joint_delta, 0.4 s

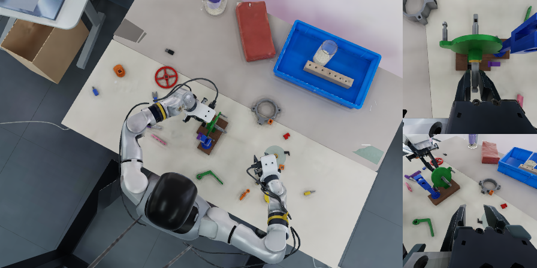R joints -42 -112 67 -24 84 -5 19, 273 -197 149, 64 51 -57, 62 -78 0, 33. L joints -82 42 -79 26 -34 19 -64, 329 43 80, -4 -47 -88, -99 12 -2, 12. Camera 49 -72 1468, 16 7 -98, 40 -91 0

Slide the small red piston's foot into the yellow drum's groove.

R454539457527549603452508 L501498503502500492496488
